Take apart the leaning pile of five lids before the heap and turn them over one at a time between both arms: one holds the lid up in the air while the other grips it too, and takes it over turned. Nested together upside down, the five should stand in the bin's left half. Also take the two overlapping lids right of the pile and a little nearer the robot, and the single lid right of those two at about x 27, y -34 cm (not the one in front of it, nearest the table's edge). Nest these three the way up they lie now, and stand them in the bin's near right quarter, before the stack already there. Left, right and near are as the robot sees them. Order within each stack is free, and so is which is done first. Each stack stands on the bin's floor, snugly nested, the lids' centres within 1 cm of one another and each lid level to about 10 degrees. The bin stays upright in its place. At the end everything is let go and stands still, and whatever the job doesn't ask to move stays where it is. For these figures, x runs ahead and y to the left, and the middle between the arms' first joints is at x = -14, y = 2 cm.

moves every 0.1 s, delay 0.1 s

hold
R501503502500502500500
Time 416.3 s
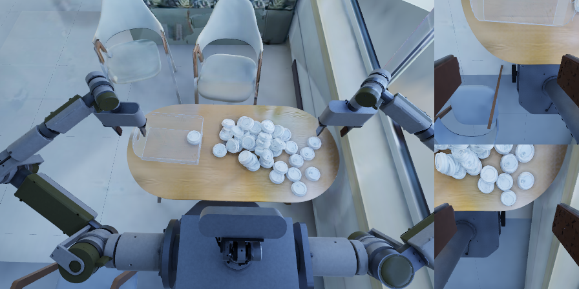C564 R603711360497600500600503497084 L415709361499600502600501496084

R500504505500505499500
R499505507499507499500
R499507508499507499500
R498508510500509498500
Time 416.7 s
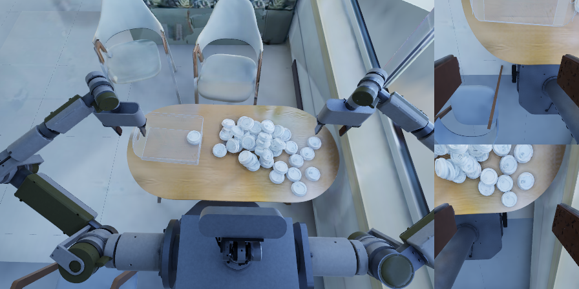C564 R602712361498600500600502490084 L415709361499600502600501496084

R497509512500511497500
R497511514500512497500
R496513515500514497500
R495515515500515497500
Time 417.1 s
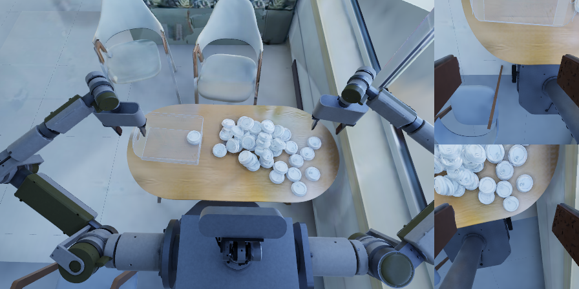C564 R601715367503600500596497473084 L415709361499600502600501496084

R493517516500516497500
R493518517501517496500
R492519517501518495500
R490521517501519496500
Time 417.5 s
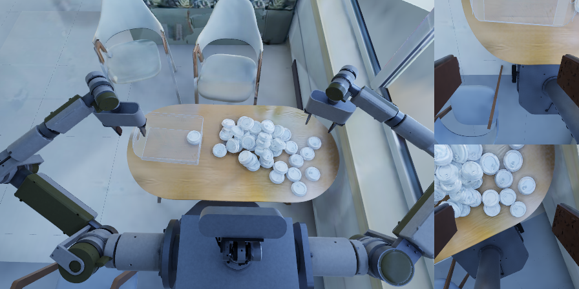C564 R598722375508600500586493449084 L415709361499600502600501496084

R489523518502519496500
R489525517502520495500
R487526516503521495500
R485527516503521496500
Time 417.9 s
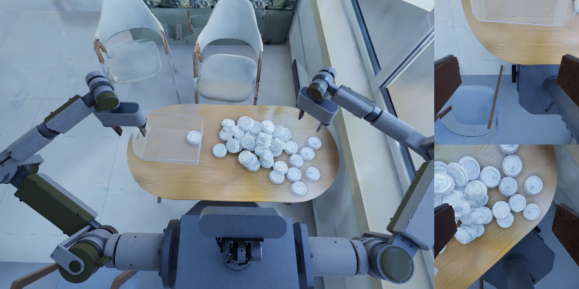C564 R593731383515599500565490424084 L415709361499600502600501496084

R484529515504521496500
R483531513505522495500
R483531511505521495500
R482532510505521496500
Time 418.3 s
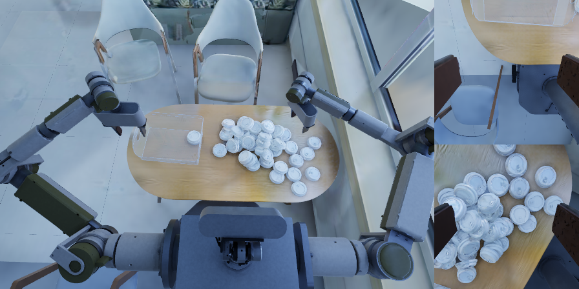C564 R587743390522598501535493407084 L415709361499600502600501496084

R480533509506522496500
R479533507506522496500
R478534505506521496500
R477534503507521496500
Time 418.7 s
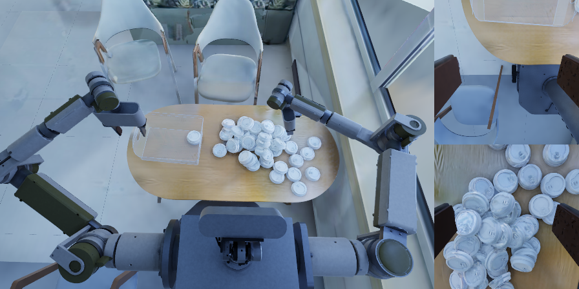C564 R577758394529596502497503400084 L415709361499600502600501496084

R476534501508521497500
R476533499508520497500
R476532497508520497500
R475532495508519497500
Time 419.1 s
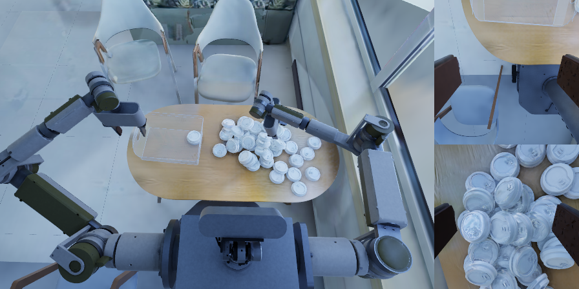C564 R568769395534594504469515406084 L415709361499600502600501496084

R476531493509519498500
R476530491509518498500
R476528491508517498500
R475527489509517499500
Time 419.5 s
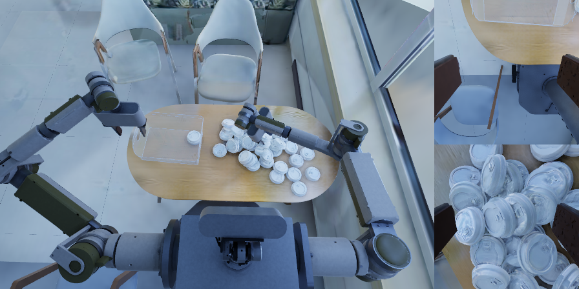C564 R557782393539592506444529422084 L415709361499600502600501496084

R476526488509517499500
R478524487508516499500
R478522487508514500500
R479520487508513500500
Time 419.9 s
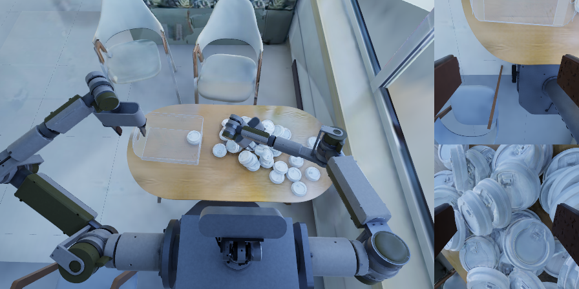C564 R547791389542590509427540444084 L415709361499600502600501496084

R480518486508513500500
R481517486507513500500
R483515487506511500500
R485514488506510500500
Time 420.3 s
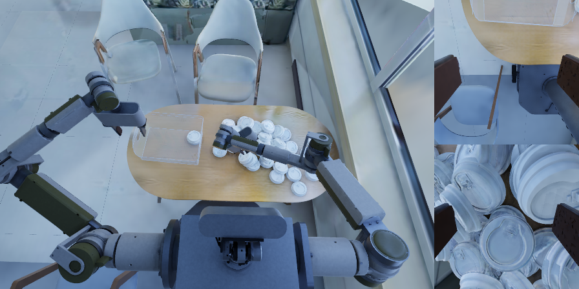C564 R538798384544589511418545465084 L415709361499600502600501496084

R486512489506509500500
R488510489505508500500
R490509490504507501500
R492508492503506501500
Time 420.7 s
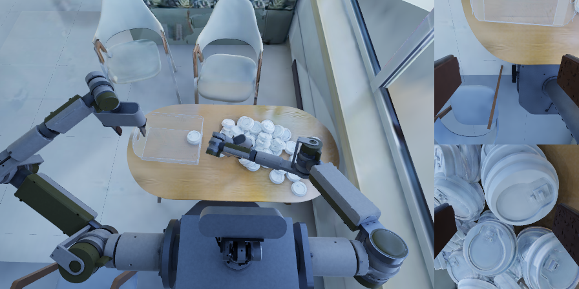C564 R531803380545588513414547482084 L415709361499600502600501496084

R494506494503505500500
R496504496502503500500
R499503497
R501502499
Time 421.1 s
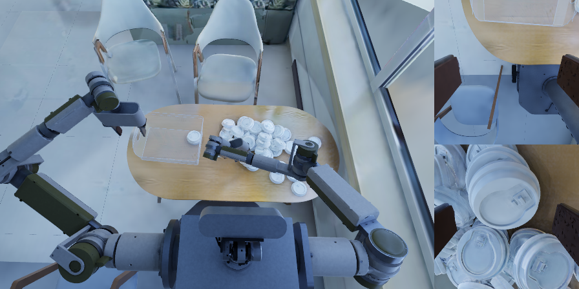C564 R529804378546588513413547487084 L415709361499600502600501496084

R501502500
R501501500
R502501500
R502502500
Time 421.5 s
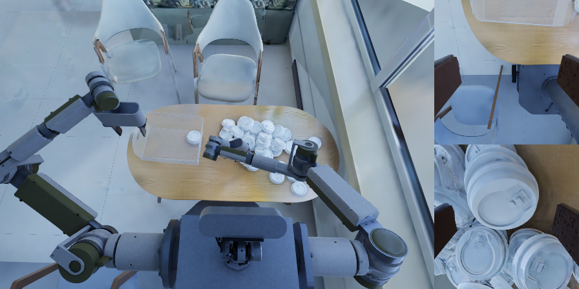C564 R529804378546588513413547487084 L415709361499600502600501496084

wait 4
R502503500
R504505500501500499500
R504506501
R503506500
R503505500501500499500
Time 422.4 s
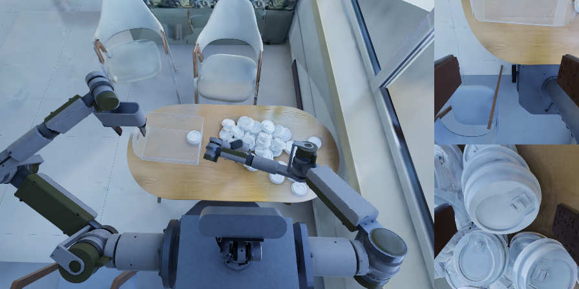C564 R530807378546587514413548488084 L415709361499600502600501496084

R503505501
R502505500
R502504500501500499500
R502503501
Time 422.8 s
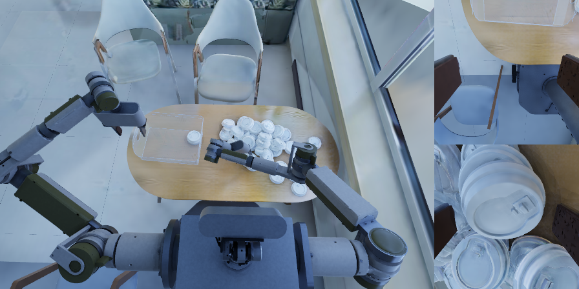C564 R532809379548586515414550489084 L415709361499600502600501496084

R502503500501500499500
R502503500
R501503500500500499500
R501502501
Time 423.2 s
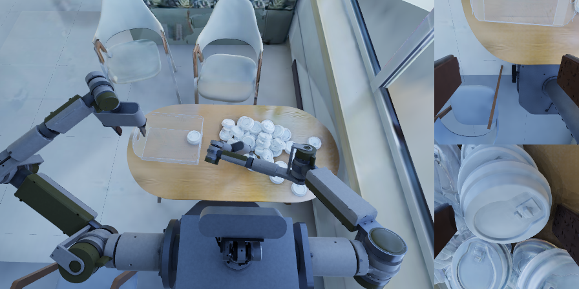C564 R532810379549586516415551489084 L415709361499600502600501496084

R501502500
R501502500
R501502500
R501502500
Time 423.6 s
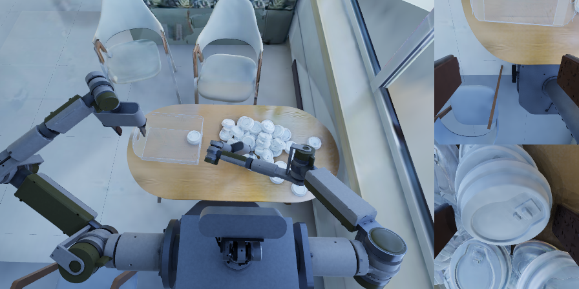C564 R532811379549586516415551489084 L415709361499600502600501496084

R501502500
R501502500
R501502501
R501502501
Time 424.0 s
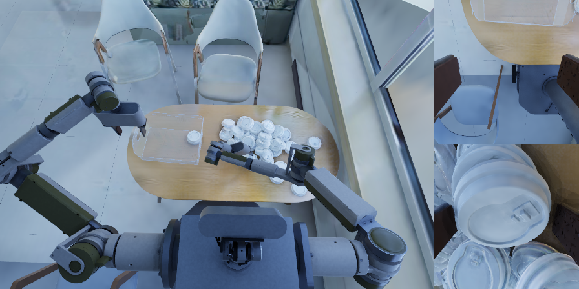C564 R532811379549586516415551489084 L415709361499600502600501496084

R502502500
R501502500
R501502500
R501502500
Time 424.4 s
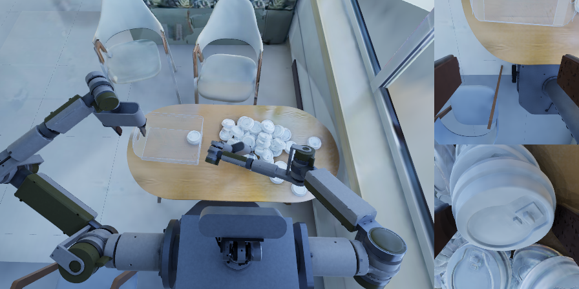C564 R533812379549586516415551489084 L415709361499600502600501496084

R501502500
hold
hold
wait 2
R500500501500499500460
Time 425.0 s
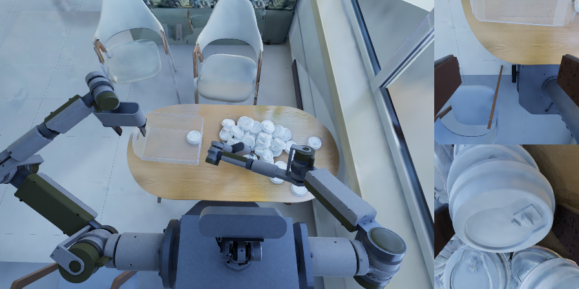C564 R533813379549586516415551489084 L415709361499600502600501496084

R500500500500500500460
R500500500500500500460
R500500500500500500460
R500500500500500500460
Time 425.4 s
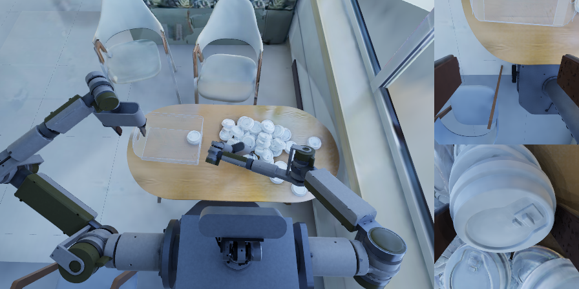C564 R533813379549586516415551489080 L415709361499600502600501496084

R498495500
R497491500
R497492501
R497494501
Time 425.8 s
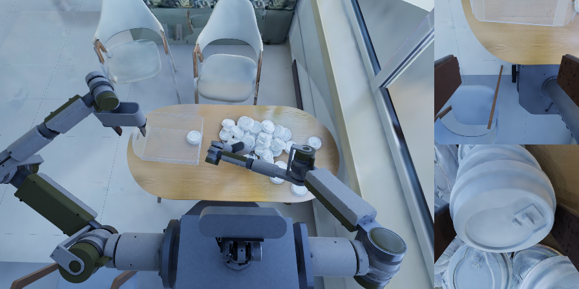C564 R533811379549585516415551489080 L415709361499600502600501496084

R497495500
R498496500
hold
hold
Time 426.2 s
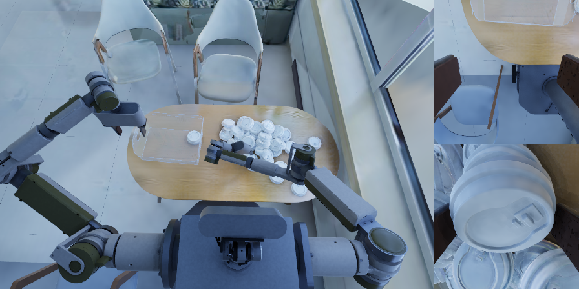C564 R533810379549585516415551489080 L415709361499600502600501496084

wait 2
L504506503500501499500
L513524511500504496500
L525545518499508492500
L534563520499510490500
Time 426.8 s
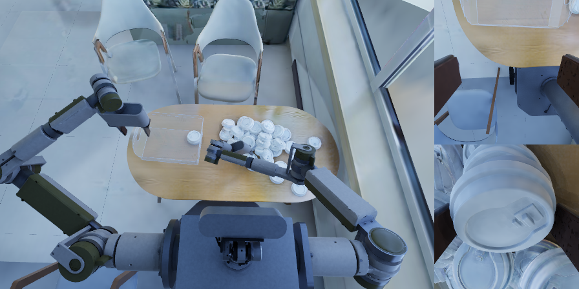C564 R533810379549585516415551489080 L420716365504600502599496491084

L539575518500511489500
L542580513500512488500
L540578506500511488500
L535569499501510489500
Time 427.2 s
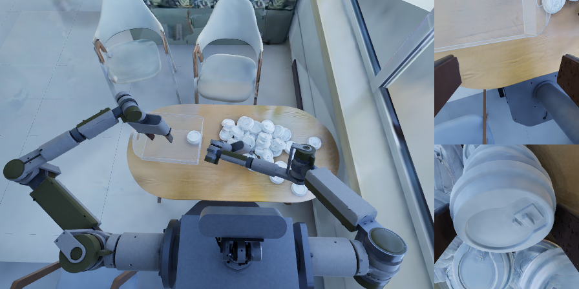C564 R533809379549585516415551489080 L437747372523597501594478474084

L528554495501507491500
L516532495500504495500
L505513497
L500503499
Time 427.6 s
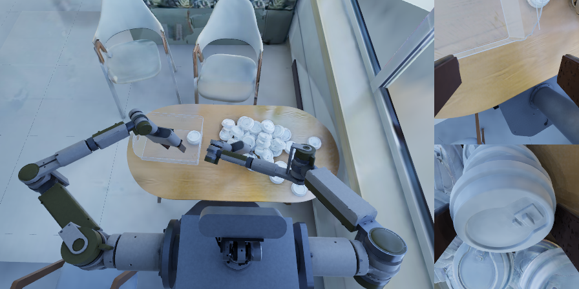C564 R533809379549585516415551489080 L447767371533594499588469465084

hold
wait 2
R498496500 L506500500
R496492499 L510501500501502499500
R495490498 L512502500502505497500
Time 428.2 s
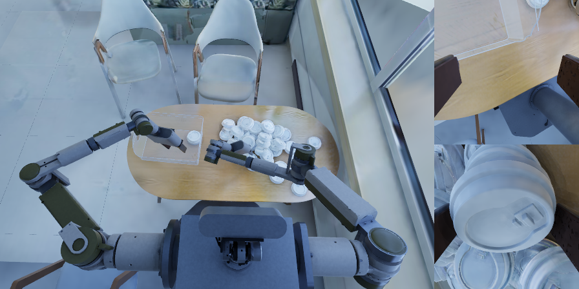C564 R532808379550585516415551489080 L449767371533594499588468464084

R495490498 L512502499502506496500
R495490498499500501490 L511502499502507495500
R495490498498499502490 L511502499503508494500
R496490498496498506490 L511502499504507493500
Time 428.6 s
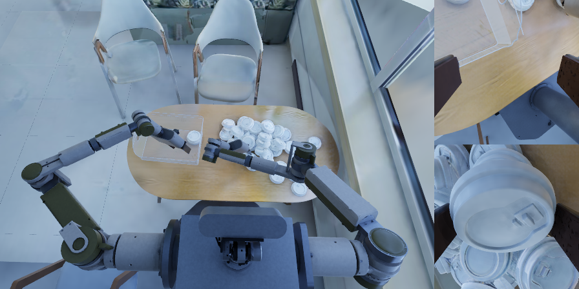C564 R529804378548586515414550488080 L454767371540592499581464454084

R496490498493497509490 L510502499504507493500
R498489500491497511490 L510502499503508494500
R498489499490497514490 L511502499504508494500
R498489499491497515490 L511502500505507494500
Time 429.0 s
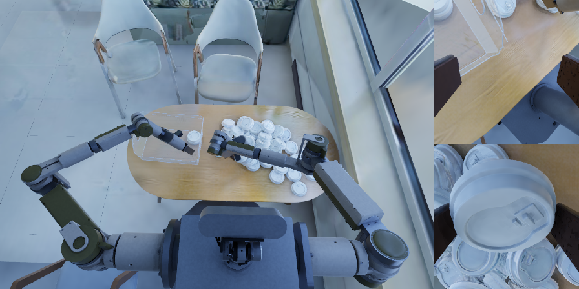C564 R526799375530595505408531478080 L460768371550586499569459440084

R499489500491497515490 L511502499504507494500
R499488500492498515490 L511501499504507494500
R499488500493499516490 L511502500505507494500
R499489499493499517490 L511502499505507494500
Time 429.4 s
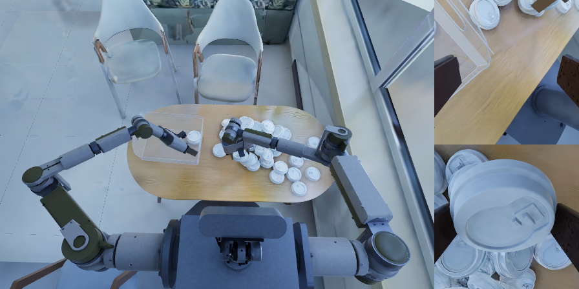C564 R524796374509599495404507472080 L465769370557582498559457431084

R500490500494499517490 L511502499505506494500
R499489499495499517490 L511502499505506494500
R499489498494500517490 L511502499505507494500
R499489498495501517490 L511501499505507494500
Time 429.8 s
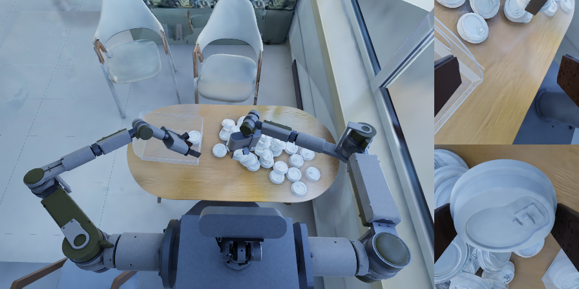C564 R522791373482597486407479470080 L469769370565576499547458422084

R499490500496502517490 L510501500506506494500
R499490498495501517490 L511502500506506493500
R499490498496502517490 L511502499506506494500
R498490498496503518490 L512502499506505494500
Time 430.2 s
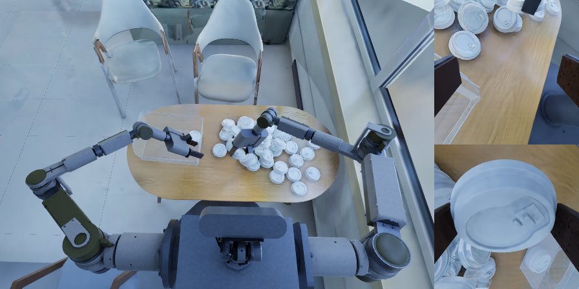C564 R520786372456588480416452474080 L474770370572569498534462414084

R498490498496502518490 L512501499506506494500
R499490498496503517490 L511501499506506494500
R499490498497504517490 L511501499506505494500
R498491497497504517490 L511501499506505494500
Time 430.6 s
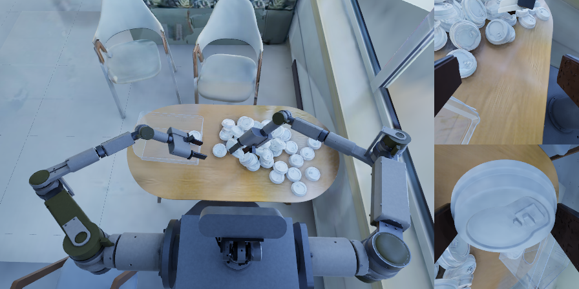C564 R518780371433571479432430479080 L479770370578562498523468408084

R498491498497505518490 L511501499507505493500
R497490498497506518490 L511501499507504493500
R498490497497506517490 L512501499506504494500
R498491497498505517490 L512500499507505494500
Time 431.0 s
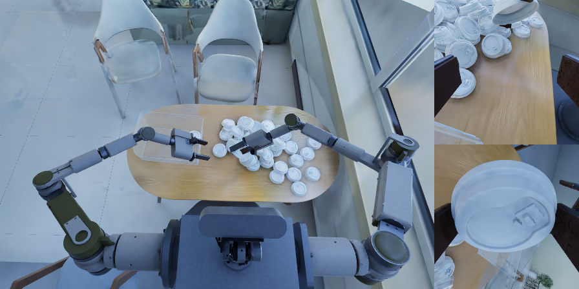C564 R516775370413546483456411486080 L485770369585553498512477403084

R498491498497506517490 L511499500507504494500
R498491498497507517490 L511499500507504494500
R497491498498507516490 L511499499508504494500
R497491498497508516490 L512498499507503493500
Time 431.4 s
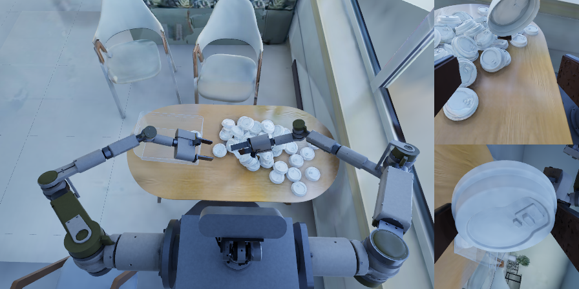C564 R514770369403524490477403490080 L489770369589545498504487401084

R497491497497508516490 L512497499507503493500
R497491498497509516490 L511496499507503495500
R497491498497509515490 L510496499505503496500
R499497498498505509490 L506497500503501498500
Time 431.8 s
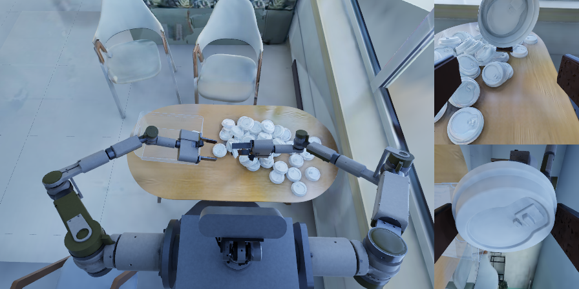C564 R513765369400498502501400494080 L494768369593537498498498400084

R499496499498506509490 L505496500501500499500
R497491499498510513490 L508494499501501498500
R496491498496511514490 L508493499
R496491498496511514490 L508492499
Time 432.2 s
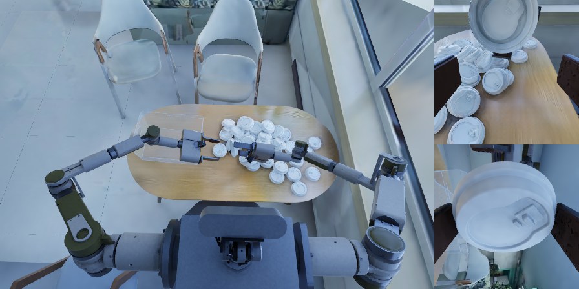C564 R513762369403482515518402495080 L497766368594535497497500400084

R497492499496512513490 L508491499
R497492499495512511490 L507492499
R496493498495508508490 L506493499
R496494499496506506490 L505493499
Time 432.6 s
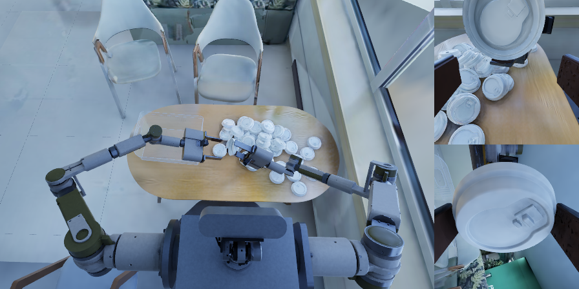C564 R511757369413465534536407496080 L501763368594535497497500400084

R498495500498504503490 L504494500
R498497499 L503496500
R499497500 L502497500
R499498500 L502498500
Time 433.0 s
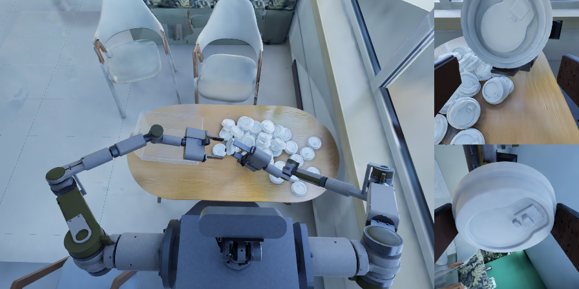C564 R510755369415463537539408497080 L502761368594535497497500400084

hold
hold
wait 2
L505500500
L509501500
